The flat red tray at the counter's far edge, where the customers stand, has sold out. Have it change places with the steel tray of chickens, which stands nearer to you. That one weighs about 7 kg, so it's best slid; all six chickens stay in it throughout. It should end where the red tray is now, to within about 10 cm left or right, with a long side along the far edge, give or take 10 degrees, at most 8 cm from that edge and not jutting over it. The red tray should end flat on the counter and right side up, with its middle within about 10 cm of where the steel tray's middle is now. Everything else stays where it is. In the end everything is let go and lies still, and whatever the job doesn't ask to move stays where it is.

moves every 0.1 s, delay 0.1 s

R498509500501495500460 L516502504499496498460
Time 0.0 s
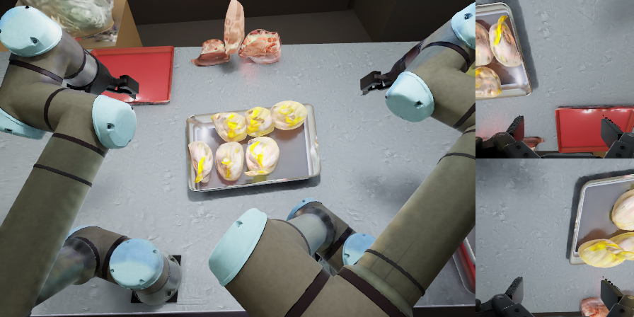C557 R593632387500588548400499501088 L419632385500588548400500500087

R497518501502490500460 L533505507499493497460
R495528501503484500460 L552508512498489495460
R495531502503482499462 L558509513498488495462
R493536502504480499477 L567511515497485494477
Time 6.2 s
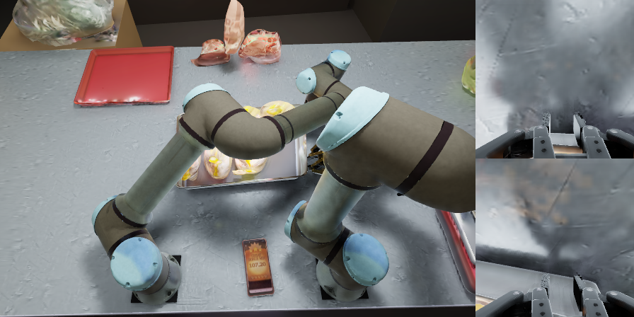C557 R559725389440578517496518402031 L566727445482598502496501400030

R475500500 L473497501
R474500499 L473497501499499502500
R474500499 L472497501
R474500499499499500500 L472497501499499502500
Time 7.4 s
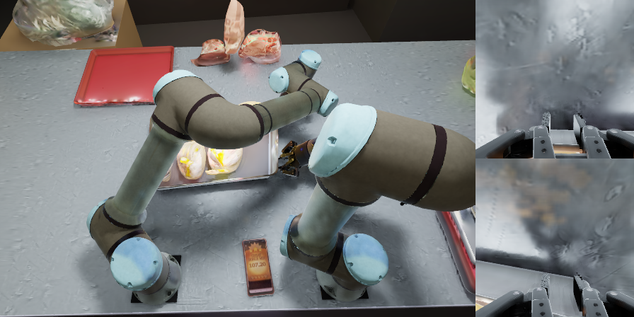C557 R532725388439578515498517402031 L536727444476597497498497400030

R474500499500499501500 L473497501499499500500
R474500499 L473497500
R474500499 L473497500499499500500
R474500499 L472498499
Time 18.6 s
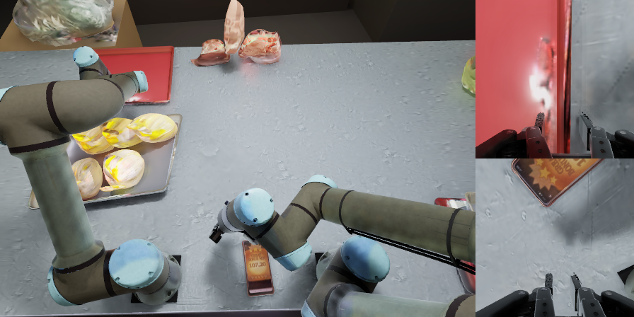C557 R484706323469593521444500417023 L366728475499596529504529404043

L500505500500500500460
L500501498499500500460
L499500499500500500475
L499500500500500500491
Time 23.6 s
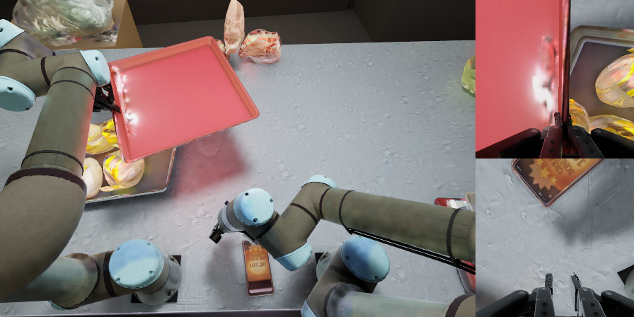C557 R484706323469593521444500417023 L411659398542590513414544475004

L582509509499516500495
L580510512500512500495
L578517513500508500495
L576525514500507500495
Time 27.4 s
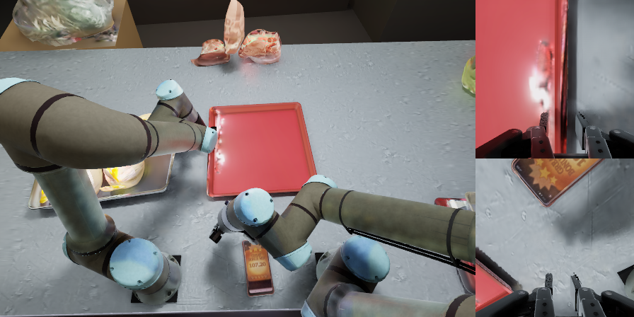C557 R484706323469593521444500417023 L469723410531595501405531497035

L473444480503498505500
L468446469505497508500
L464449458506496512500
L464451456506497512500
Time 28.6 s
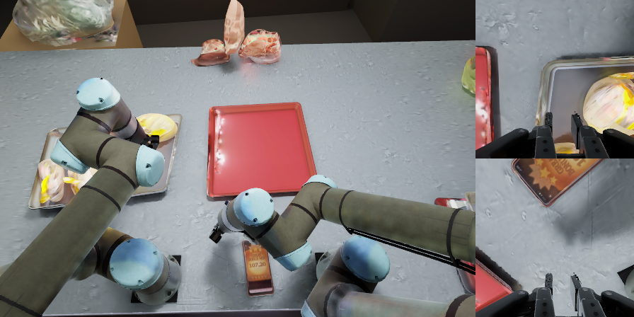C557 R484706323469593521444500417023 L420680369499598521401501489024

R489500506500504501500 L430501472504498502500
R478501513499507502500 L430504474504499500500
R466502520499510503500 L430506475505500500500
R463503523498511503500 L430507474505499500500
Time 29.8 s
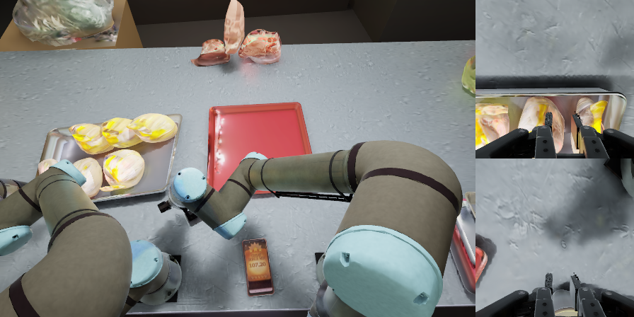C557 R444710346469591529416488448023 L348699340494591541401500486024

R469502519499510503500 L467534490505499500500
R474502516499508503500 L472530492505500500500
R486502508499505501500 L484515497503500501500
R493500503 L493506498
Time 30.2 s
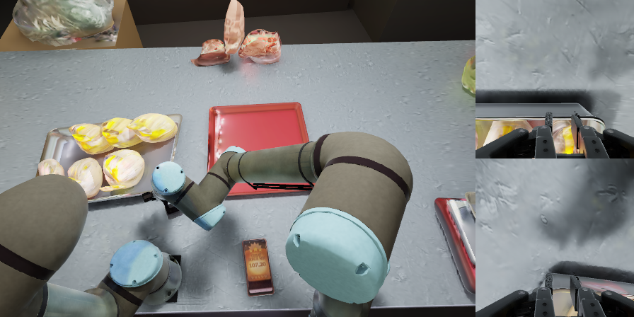C557 R434710352470590531411484457023 L337711336494588546401500485024

L500498501
hold
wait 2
R497512504501500501500 L500511502
R495525507 L500524504
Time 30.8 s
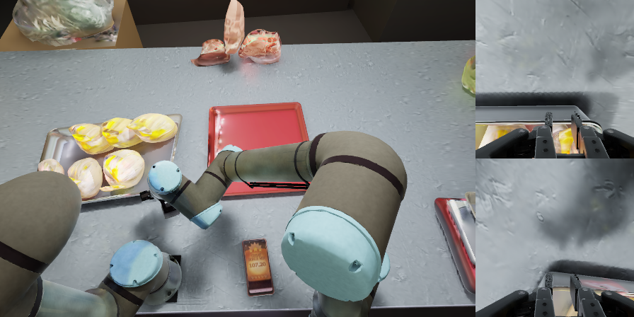C557 R434711352470590531411485458023 L337711337493588546401500485024

R494536511502500501500 L500535507
R494536512502500501500 L500536509
R494528514 L500528511
R494520514 L500520513
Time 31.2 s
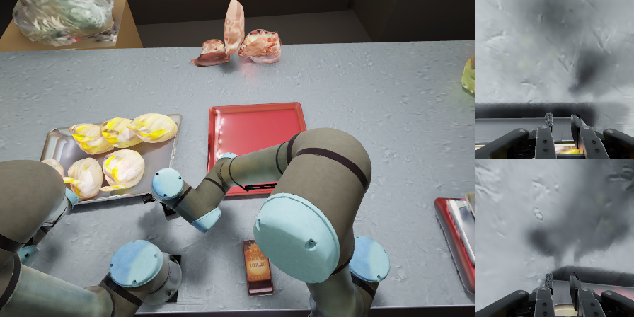C557 R431722355469589533411484457023 L337722339493588546401500485024

R495509512 L499509511
R496504509 L499505509
R498500506 L499500506
R498500505 L499500507
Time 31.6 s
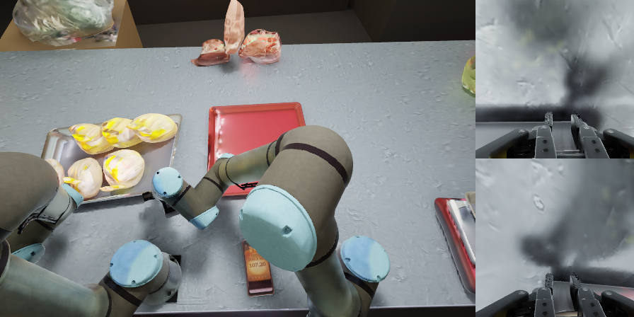C557 R429725359468589533411484457023 L337725343493588546401500485024

R498501505 L499500506
R498500506 L499500506
R498499507 L499500506
R498499507 L498500506
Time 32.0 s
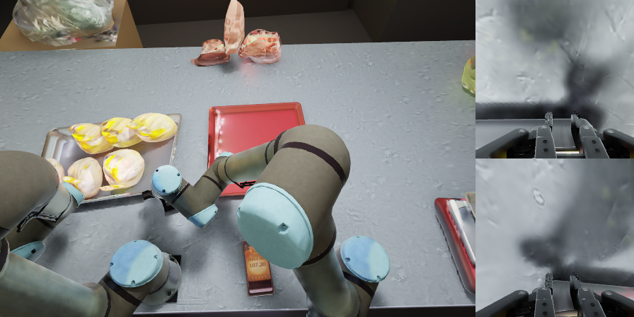C557 R429726360469589532411484457023 L337725345493589546401500485024

R497499508 L497500508
R497499510 L497500510
R497499512501501500500 L497500513
R497499514 L496499515
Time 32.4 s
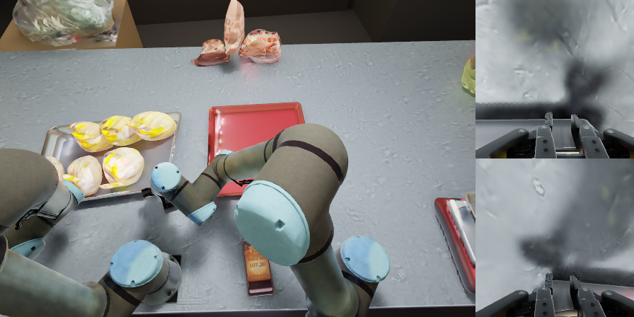C557 R428725363469589533411484457023 L336726348493589546401500485024

R496499518 L495499518
R496499521501501501500 L495499521
R495499523502501501500 L494500524500501500500
R495499524503501502500 L494500526
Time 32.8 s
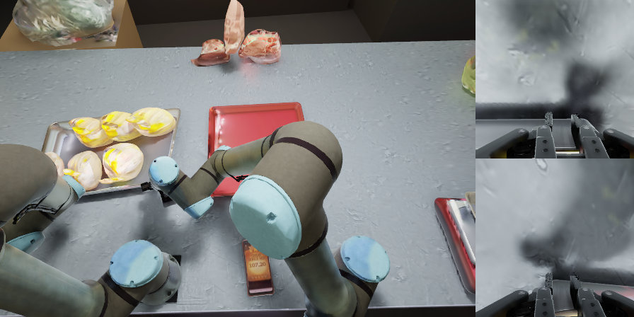C557 R426725369469589534411484458023 L334725353493589546401500485024

R494499526504501501500 L493500527
R494499526504502502500 L494500527
R494499526504502501500 L494499527501501500500
R495499526503502502500 L494500527
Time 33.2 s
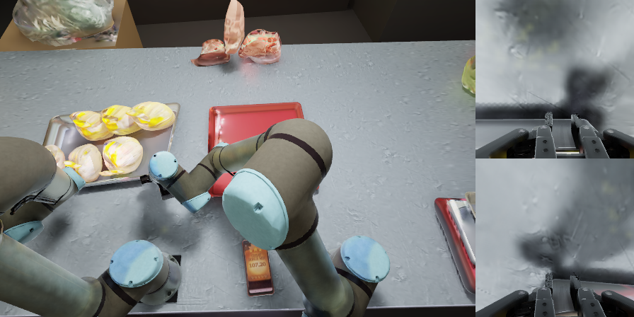C557 R424725378468587538410484459023 L331726364494589546401500486024

R495499526503501501500 L494500527
R495499526503501502500 L494500527500501500500
R494499525504501501500 L494499526
R495499526504502502500 L494500527
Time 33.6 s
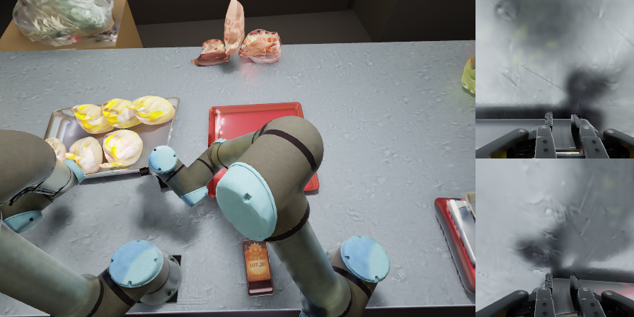C557 R422726385467585541410484459023 L329726372494588546401500487024

R495498526504502501500 L494500527
R495498526503501502500 L495500527500501500500
R495498526503501501500 L495500526
R495499526503501501500 L495500526
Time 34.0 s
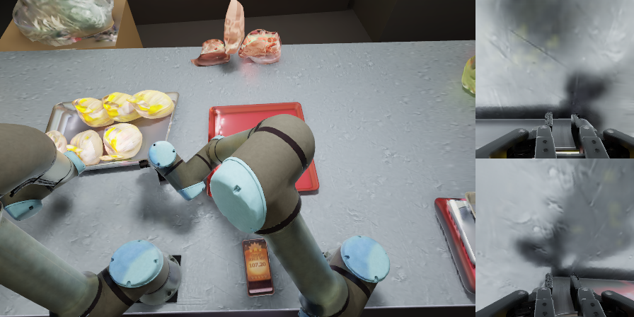C557 R419725394466583545410484460023 L327726381494588546401500488024

R495499526504502501500 L495500527500501500500
R496499526504502502500 L495500527
R496499526504501502500 L495500527
R496499526503501501500 L494500527
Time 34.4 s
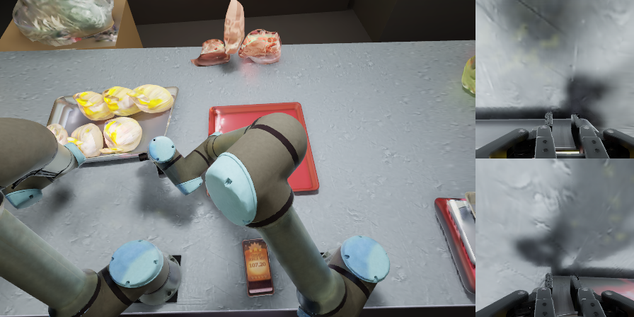C557 R417725404465580549409484461023 L324726391495589546401500489024

R495499526503501501500 L495500527500501500500
R495499526503502501500 L495501527
R496499526504501502500 L495501526
R496499526504501501500 L495500527501501500500
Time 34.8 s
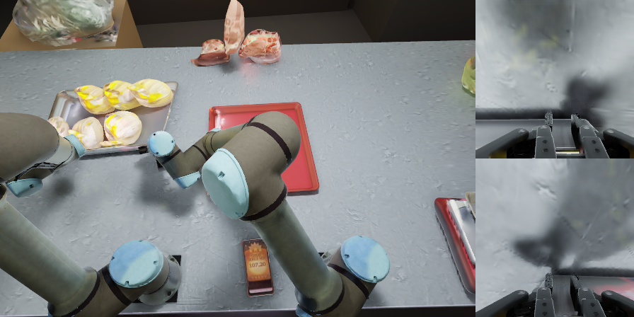C557 R415725412465578552409485462023 L322726400495589546401500490024

R496499526504501501500 L495500527
R496499526503502501500 L496500527
R497499525503502502500 L496500527
R497498526503502502500 L496500527500501500500
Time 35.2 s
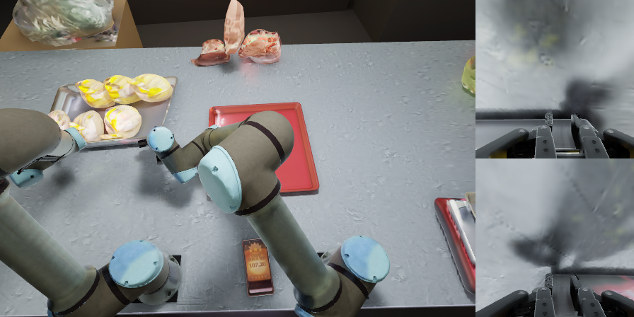C557 R413725421464575556409485463023 L320726410496588547400500490024

R497499522503501501500 L496500523
R498499518 L497500518
R499500510 L498501510
R500499505 L500501505
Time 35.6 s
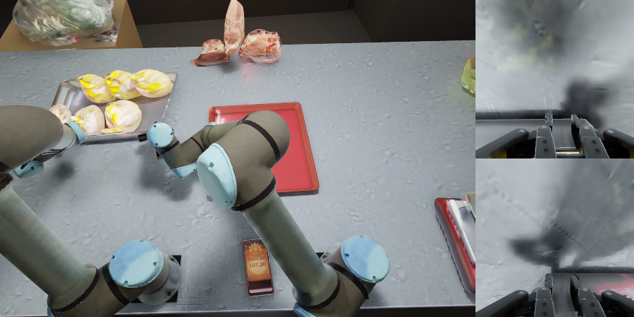C557 R411725427464573558408485463023 L319726416496588547400500491024

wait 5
R500500503501501501500 L500500503
R500500505 L499500504
R499499508 L498500508
R499500509501500500500 L498500510
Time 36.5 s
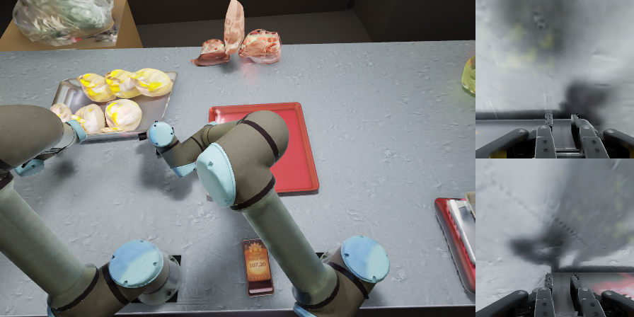C557 R411725428464572559408484464023 L318726418496588547400500491024

R498500512 L498500514500501500500
R497501514502501500500 L497499515
R497500518 L496499519
R497501519 L496499521
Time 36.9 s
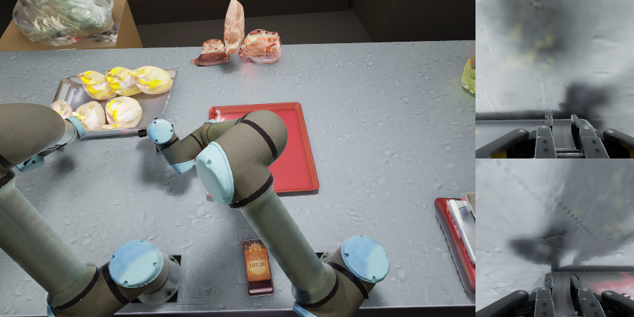C557 R410725433465571560408485464023 L317726423496588547400500492024

R497500521 L496500524
R496501522 L496500525500501500500
R496501524 L495500526
R496501524500501500500 L495500526
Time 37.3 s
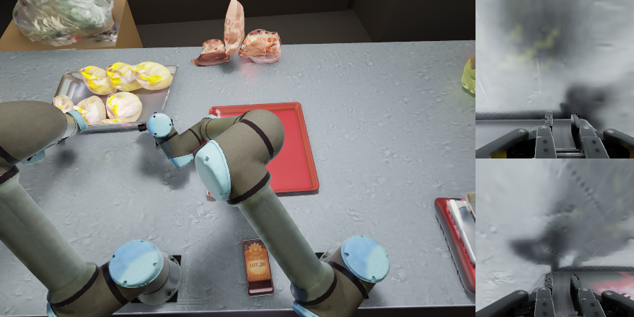C557 R409725441465571561408485464023 L316726431497588547400500493024

R496501524 L496500526
R496501523 L496500526
R496501524 L496500526500501500500
R496501523 L495500526
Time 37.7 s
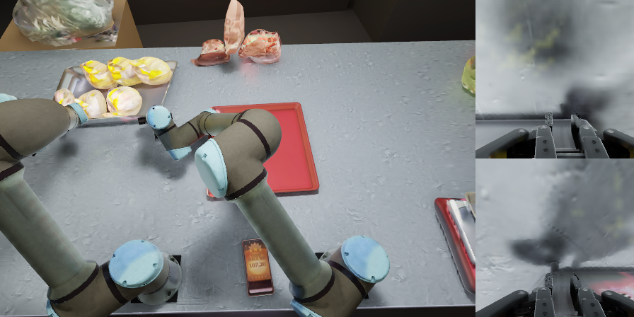C557 R407725450465571561408485465023 L314726441497588547400500493024

R496501524500501500500 L496500526
R496501523 L496499526
R497501524 L496499526500501500500
R497501524 L496500526
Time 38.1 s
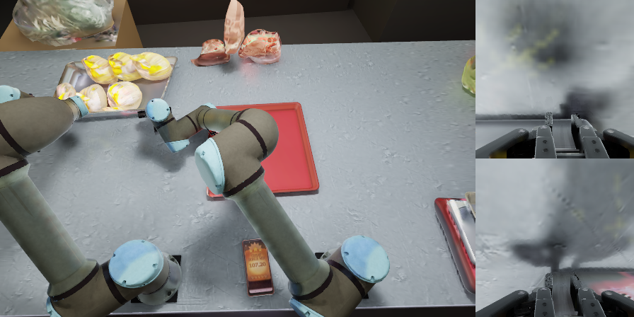C557 R405725458466571561407485466023 L312726450497588547400500494024

R497501524500501500500 L496500526
R496501523 L496500526
R497501523 L496500526500501500500
R497502524 L496500526
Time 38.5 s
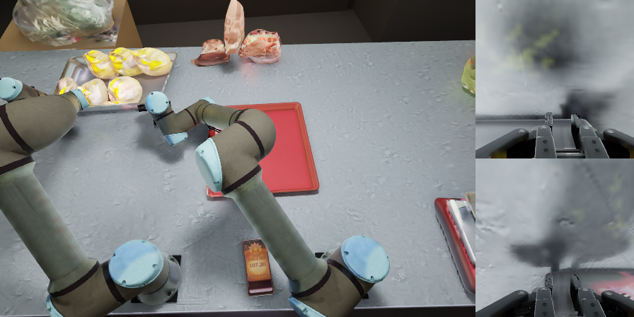C557 R404725466466571562407485466023 L310726458498588547400500495024

R497502524500501500500 L497500526
R497502524 L497500526
R497501523 L496500526500501500500
R497501524 L496500526
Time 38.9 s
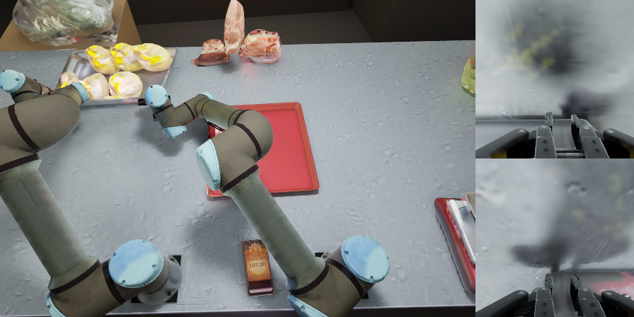C557 R402725475467571562407485467023 L309726468498588547400500496024

R497501524 L496500526
R497502524499501500500 L497500526
R497501520 L497500522
R498502516 L498500518500501500500
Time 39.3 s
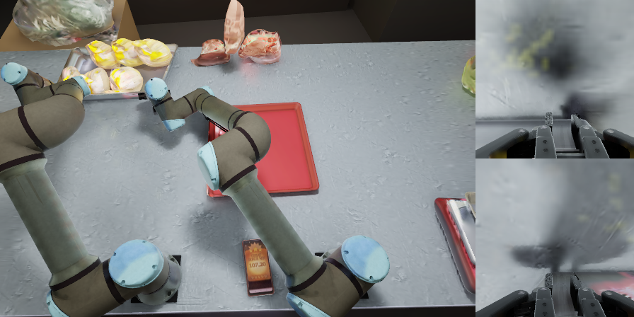C557 R401725484467571562406485468023 L307726478499588547400500497024

R499501511 L499500513
R499502509 L499500510
R500502505 L500500506
R500502502 L500500502
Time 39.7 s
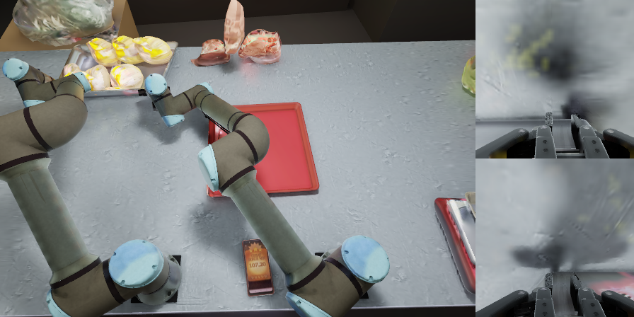C557 R400725487467571562406485468023 L307726481499588547400500497024

hold
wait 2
R504495490 L500494490
R509489481 L499488480
R516479470 L499478467
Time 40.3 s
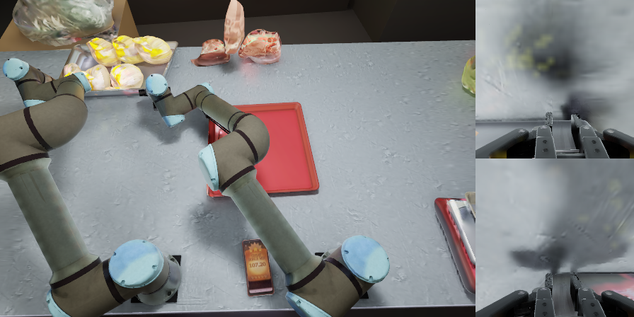C557 R402724485468572562406485468023 L307725479499588547400500498024

R517472467 L497473461
R521467460501500500540 L498466453500500500540
R522462457501500501540 L497462450500500500540
R524458454500500501540 L497457448500500500540
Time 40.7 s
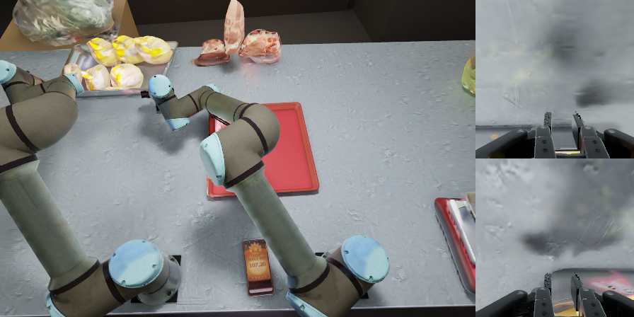C557 R409715473468571562406485468031 L307716466499588547400500498033

R523456456500500501540 L498456449500500500540
R520459460500500500537 L498459453500500500535
R518464464500500500525 L498463458500500500522
R515470471500500500512 L498471466500499500510
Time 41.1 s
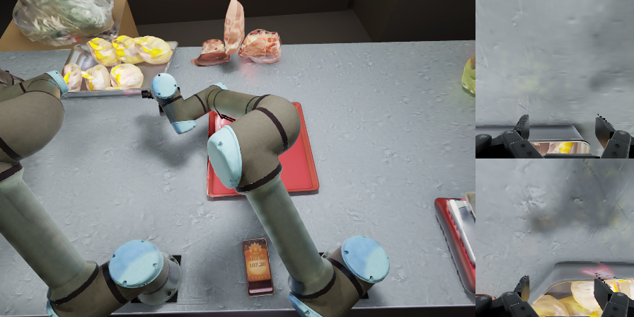C557 R418700458467571562406484469081 L308701448499588547400500498082

R513475475 L499474471
R507485486 L499485483
R502493493 L499493491
L499500498
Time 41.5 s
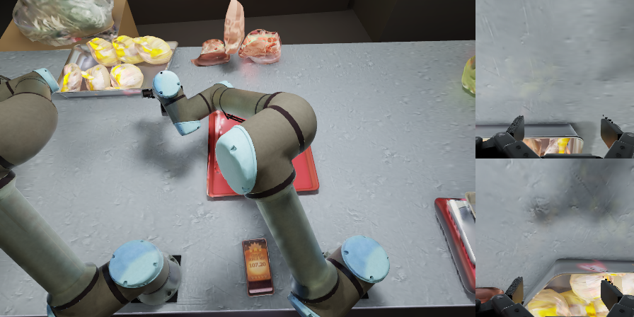C557 R422693451467571562406484469088 L308693440499588547400500497087

hold
L499499499
L499499499
hold
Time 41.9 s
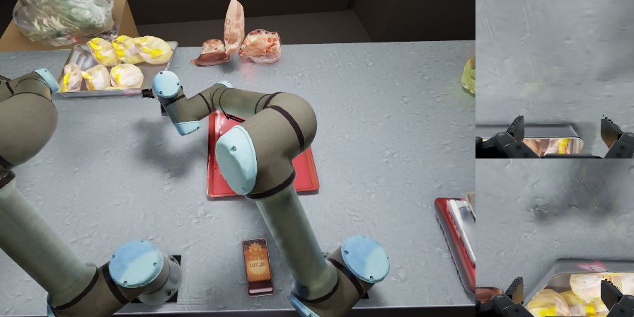C557 R422693451467571562406484469088 L308694439499588547400500497087

hold
hold
hold
hold
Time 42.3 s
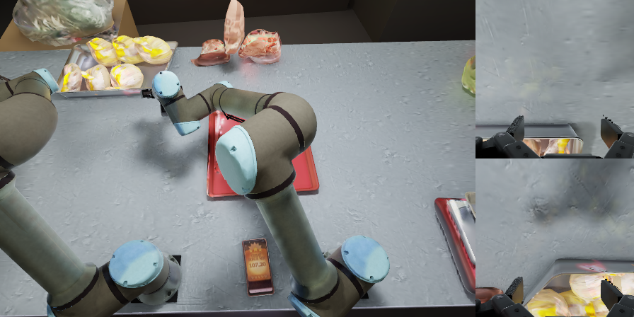C557 R422693451467571562406484469088 L308694439499588547400501497087

hold
hold
hold
hold
